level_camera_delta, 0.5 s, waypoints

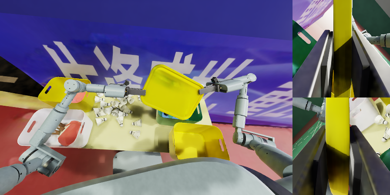R 330 435 326, -96 16 -24, -6 70 71, 13. L 10 430 303, 100 8 1, 6 -69 -72, 12. Base. Head -11 58. Camera 850, 5 85 53, 100 -6 0

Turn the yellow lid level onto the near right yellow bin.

R501502501459499496496 L501503501459500497488 B500500500 E500499
